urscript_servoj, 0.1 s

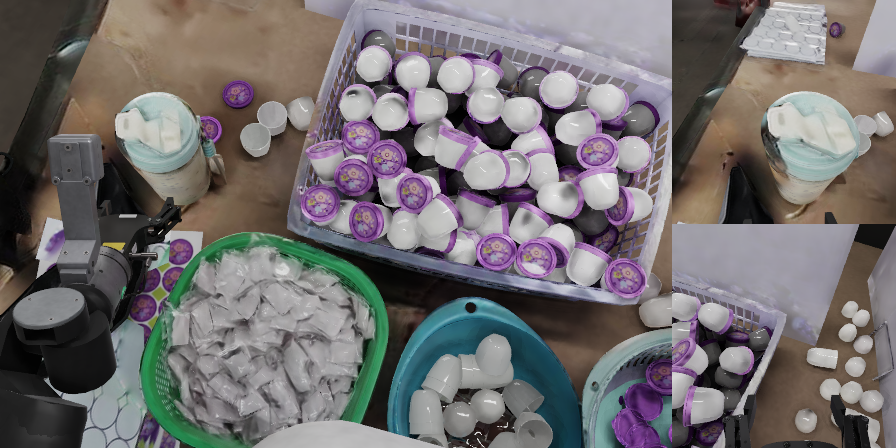R joints -5 15 24 -115 -13 51 49, 475 -330 221, 80 19 -57, 26 -97 4, 70. L joints 36 15 -13 -128 -32 45 17, 341 358 125, 71 18 -69, 24 -97 0, 70. Camera 114 54 900, 32 7 -94, 23 -97 0
servoj([-0.0862, 0.2628, 0.4235, -2.0101, -0.2343, 0.8923, 0.8603]) # right
rq_move(0) # right
servoj([0.6369, 0.2636, -0.2345, -2.2395, -0.5540, 0.7879, 0.2956]) # left
rq_move(0) # left

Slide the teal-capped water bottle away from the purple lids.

servoj([0.5715, 0.1802, -0.1450, -2.2133, -0.5192, 0.7991, 0.4006]) # left
